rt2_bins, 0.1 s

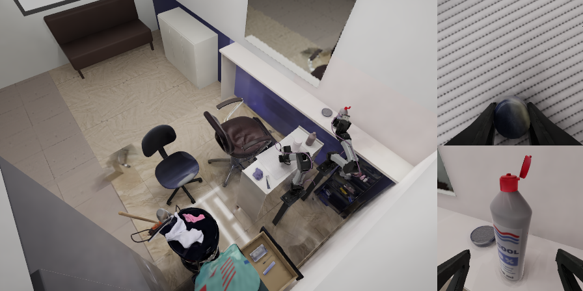R 161 -434 613, 43 -89 -15, -90 -43 -1, 88. L 292 56 289, 41 -25 -88, -52 -86 0, 30. Camera -263 1209 2139, 45 -35 -82, -61 -79 0

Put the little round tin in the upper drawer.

0 128 128 128 128 128 128 1 128 128 133 127 127 128 255
